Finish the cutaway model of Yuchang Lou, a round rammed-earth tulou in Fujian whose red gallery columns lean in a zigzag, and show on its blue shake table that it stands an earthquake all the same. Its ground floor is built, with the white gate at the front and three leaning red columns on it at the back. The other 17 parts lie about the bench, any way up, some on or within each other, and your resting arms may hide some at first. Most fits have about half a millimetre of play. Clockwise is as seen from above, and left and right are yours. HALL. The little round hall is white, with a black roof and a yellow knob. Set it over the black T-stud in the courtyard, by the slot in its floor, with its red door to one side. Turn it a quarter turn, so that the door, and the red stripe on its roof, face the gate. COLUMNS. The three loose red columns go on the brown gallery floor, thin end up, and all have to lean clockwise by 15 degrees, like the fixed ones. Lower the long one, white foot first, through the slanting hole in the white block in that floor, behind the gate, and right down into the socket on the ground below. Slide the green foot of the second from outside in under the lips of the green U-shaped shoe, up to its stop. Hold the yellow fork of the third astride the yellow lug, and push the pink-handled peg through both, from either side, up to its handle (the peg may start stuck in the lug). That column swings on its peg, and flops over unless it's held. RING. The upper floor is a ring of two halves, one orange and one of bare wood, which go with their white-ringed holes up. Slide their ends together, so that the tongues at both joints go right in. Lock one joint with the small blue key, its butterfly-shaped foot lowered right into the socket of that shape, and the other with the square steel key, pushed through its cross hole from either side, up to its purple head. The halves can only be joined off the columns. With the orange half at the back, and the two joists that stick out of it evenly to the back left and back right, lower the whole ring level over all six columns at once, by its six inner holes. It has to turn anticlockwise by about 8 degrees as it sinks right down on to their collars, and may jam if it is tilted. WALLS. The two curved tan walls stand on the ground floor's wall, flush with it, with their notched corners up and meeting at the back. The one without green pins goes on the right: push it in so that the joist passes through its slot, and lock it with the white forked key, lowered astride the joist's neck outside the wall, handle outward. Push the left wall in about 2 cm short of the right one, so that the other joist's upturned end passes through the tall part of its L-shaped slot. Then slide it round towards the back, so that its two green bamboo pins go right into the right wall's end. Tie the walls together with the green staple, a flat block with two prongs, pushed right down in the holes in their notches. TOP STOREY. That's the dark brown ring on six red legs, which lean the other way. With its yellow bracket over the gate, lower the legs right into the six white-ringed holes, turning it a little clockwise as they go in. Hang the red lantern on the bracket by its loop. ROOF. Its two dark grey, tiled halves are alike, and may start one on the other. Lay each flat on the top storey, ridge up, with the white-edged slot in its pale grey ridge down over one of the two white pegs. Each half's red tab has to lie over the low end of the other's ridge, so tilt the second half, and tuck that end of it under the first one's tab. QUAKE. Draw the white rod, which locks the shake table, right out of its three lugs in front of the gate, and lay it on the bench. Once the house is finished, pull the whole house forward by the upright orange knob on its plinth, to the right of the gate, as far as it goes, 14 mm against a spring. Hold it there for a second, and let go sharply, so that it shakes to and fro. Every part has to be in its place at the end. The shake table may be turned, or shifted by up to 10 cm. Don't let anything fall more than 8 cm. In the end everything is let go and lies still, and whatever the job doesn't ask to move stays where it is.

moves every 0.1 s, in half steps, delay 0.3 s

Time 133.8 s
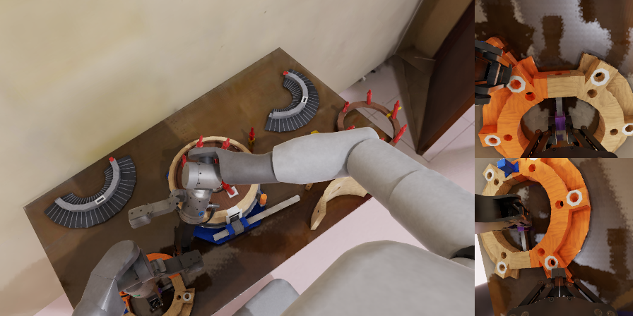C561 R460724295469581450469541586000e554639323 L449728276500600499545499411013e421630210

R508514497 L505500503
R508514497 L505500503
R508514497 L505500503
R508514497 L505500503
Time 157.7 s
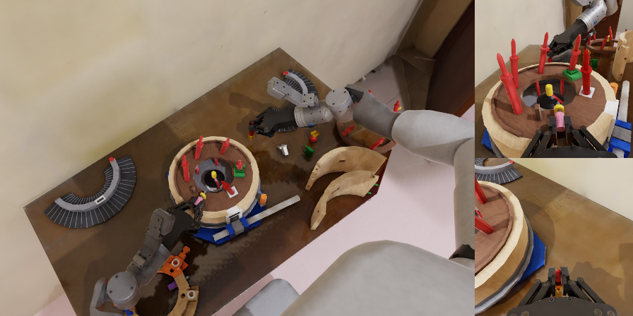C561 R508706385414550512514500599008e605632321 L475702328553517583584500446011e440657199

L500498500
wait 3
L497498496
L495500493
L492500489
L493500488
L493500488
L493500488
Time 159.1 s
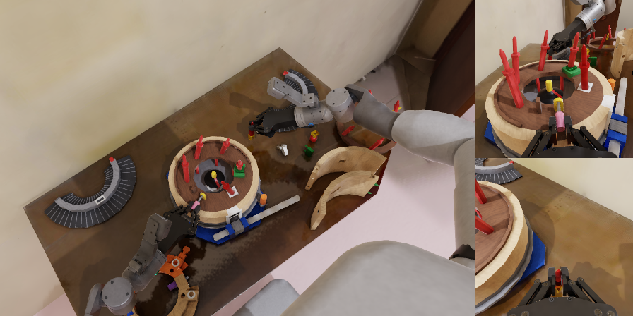C561 R508706385414550512514500599008e605632321 L473702325553517583584500446011e439656196

L500504496
L500504496
L499504497
hold
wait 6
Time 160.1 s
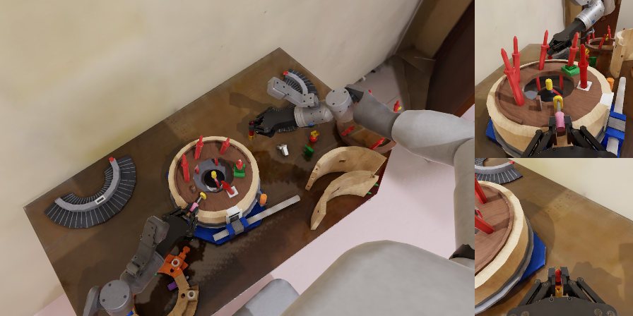C561 R508706385414550512514500599008e605632321 L473702324553517583584500446011e439656195

R499480497 L501488498
R498460495 L499476497
R487430489499498502494 L494476490496500503490
R477412482497496501494 L487484485490500506490
R458388473496492500494 L485492484489500508490
R442372468494492499494 L486492487489502508490
R429372455493490501494 L492496494493502505490
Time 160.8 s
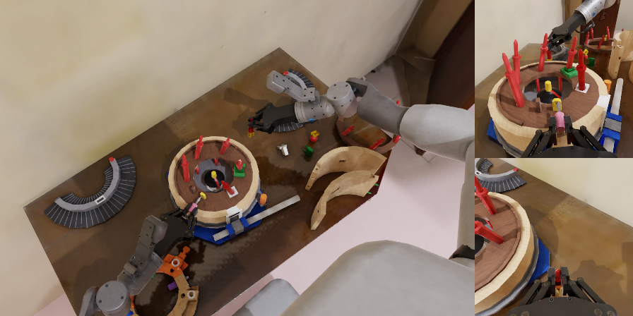C561 R507698383414551511513502599008e609628321 L472700322553520582584499446011e437654193

R422382445493488501494e489496508 L497494501
R418406430492484498494e475512510
R415424419492484498494
R417456405492482494494
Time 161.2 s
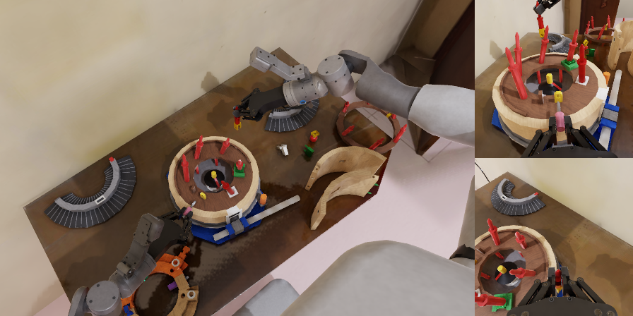C561 R496675375415553503508508599008e611621323 L469699320553527581584500446011e434651190

R420472395495478493494
R432502387496476489494
R447518390497478488494
R467540407499482488494e467530500
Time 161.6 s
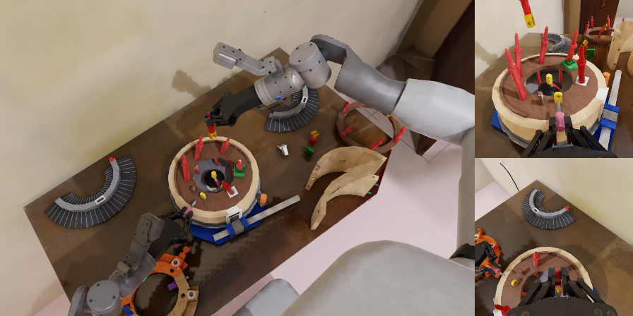C561 R480664358418557489497515599008e604624325 L470699320553527581584500445011e434651191

R482552422502484492494e477532493
R499564446498490495494
R508566464499494497494
R511556481
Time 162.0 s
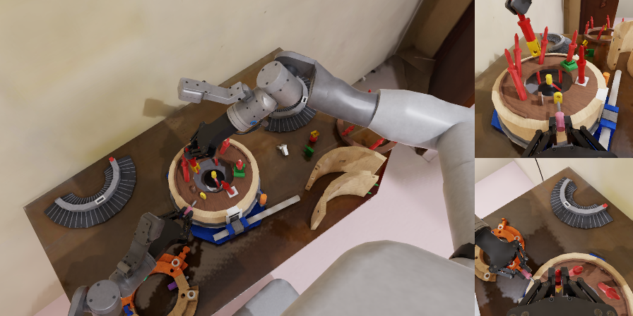C561 R471669338426563478485516598008e596628327 L470699320553527581584500445011e434651191

R510546489
R506526496
R503510499
hold
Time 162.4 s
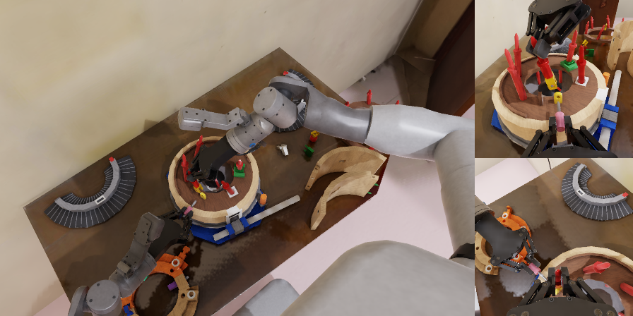C561 R472680331427564475481517597008e596632325 L470699320553527581584500445011e434651191

hold
R501502503501500498494
R500504504
R501504503
R502506501
R503508499
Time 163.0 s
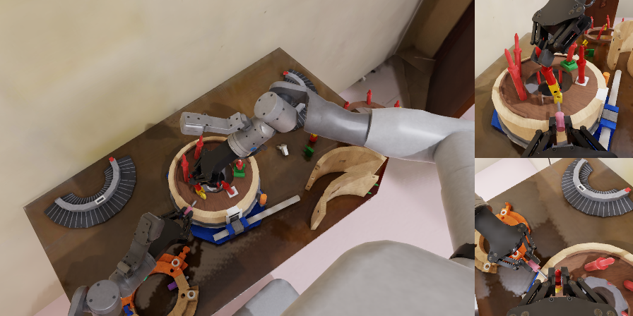C561 R472683331428565475482517597008e596633325 L470699320553527581584500445011e434651191

R503510499
R503510499
R503508499
R503506499
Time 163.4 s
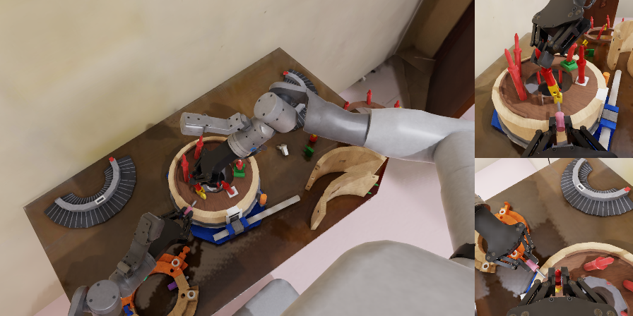C561 R472684331428565475481517597008e596633325 L470699320553527581584500445011e434651191

R502504501
hold
hold
R503506499
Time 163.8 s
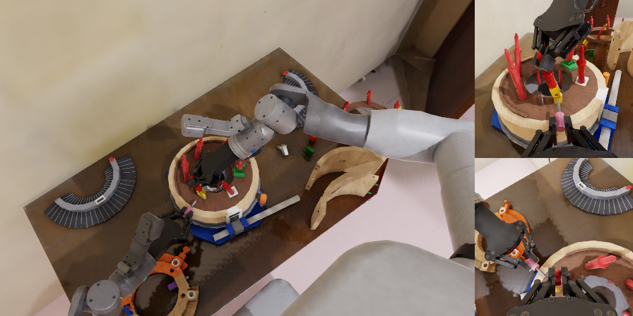C561 R472685331428565475481517597008e596633324 L470699320553527581584500445011e434651191

R503510499
R503512499
R503510499
R503508499
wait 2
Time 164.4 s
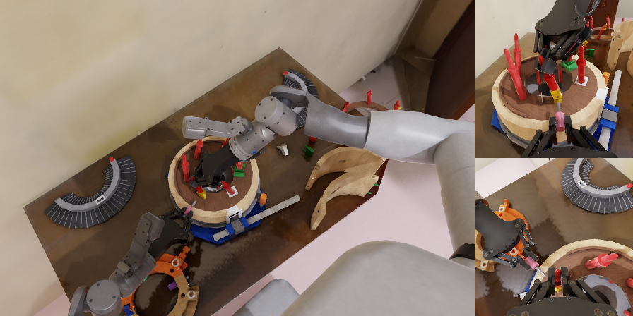C561 R473686331428565475481517597008e597634324 L470699320553527581584500445011e434651191

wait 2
L501512498
L501524498501498498490
L507520508
L515512516
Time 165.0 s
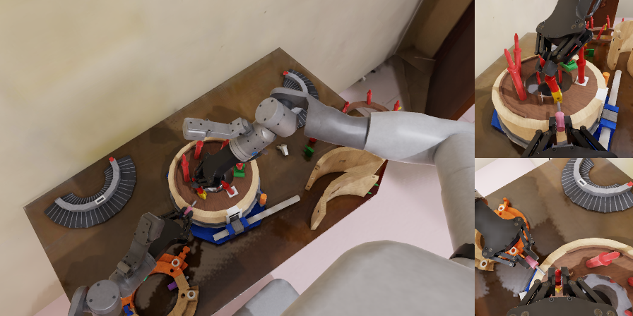C561 R473687331428565475481517597008e597634324 L470699320553527581584500445011e434652191

L509502513
L502502505
hold
hold
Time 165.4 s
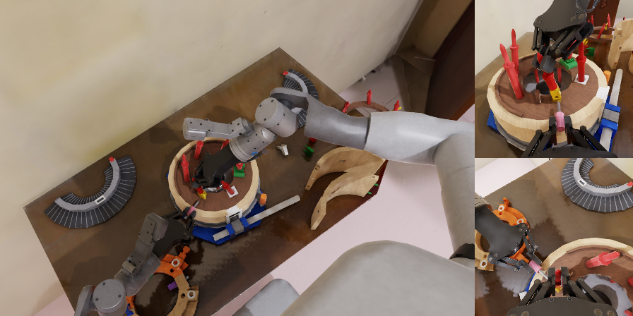C561 R473687331428565475481517597008e597634324 L471701321553526581584499445011e435653192

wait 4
L501500503
L502500505
L502500505
L503498508
L503498508
L504498506
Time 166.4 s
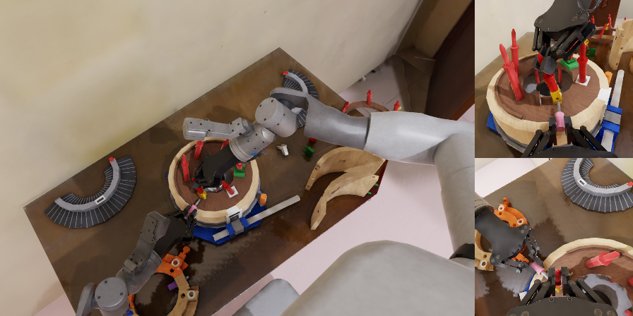C561 R473687331428565475481517597008e597634324 L472702322552526581584499446011e436653193

L504500506
L503500508
L503498508
L504498506
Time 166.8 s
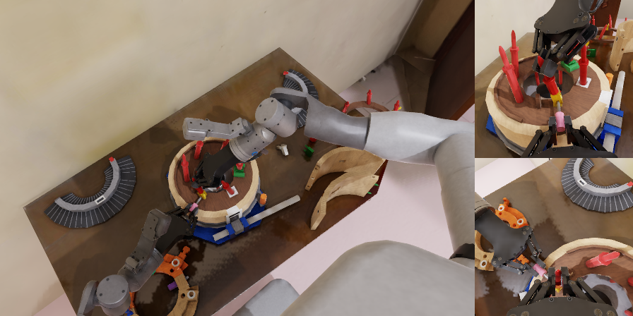C561 R473687331428565475481517597008e597634324 L473702323552526581584499446011e436654194

L504498506
L504498506
L502498505
hold
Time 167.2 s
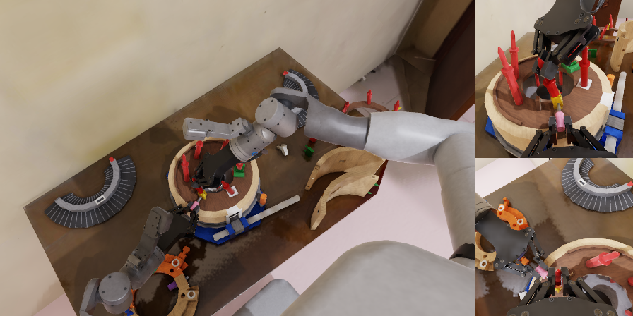C561 R473687331428565475481517597008e597634324 L473702325552526581584499446011e437654195

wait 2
L504498506
L506500510
L506500510
L506498510
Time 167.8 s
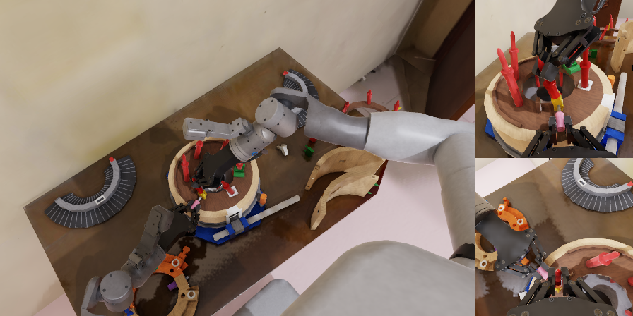C561 R473687331428565475481517597008e597634324 L474702325552526581584499446011e437654196

L506498510
L506500510
L504500506
hold
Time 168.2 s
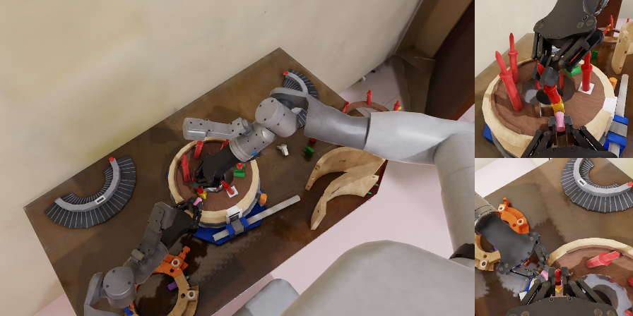C561 R473687331428565475481517597008e597634324 L475702327552526581584499446011e437655198

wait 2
L502498501500502500516
L502498501500502500516
L502500501500500500512
hold
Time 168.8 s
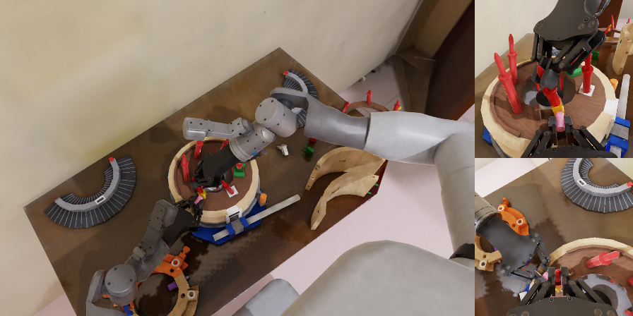C561 R473687331428565475482517597008e597634324 L475702328552526581584499446012e438655199

hold
hold
hold
L495498493
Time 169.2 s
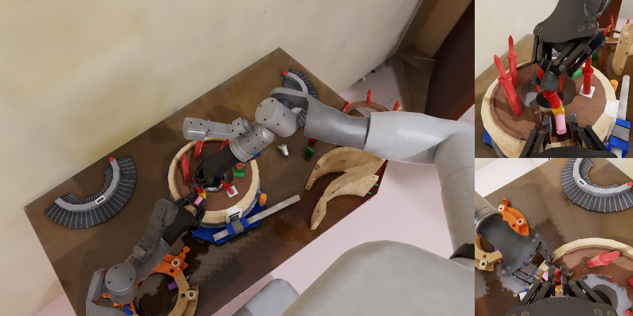C561 R473687331428565475481517597008e597634324 L475701329553526581584499446025e438655199

L491496487
L483492472
L476486462
L473480469496506498500
L476476482493514497500
L478466509486530493500
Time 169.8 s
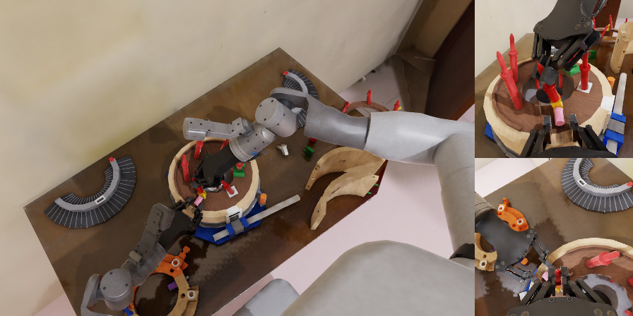C561 R473687331428565475481517597008e597634324 L473701325553527581584499446025e436653196

L477464529477542487500
L483460545479538488500
L489468546482532491500
L504486538489518495500
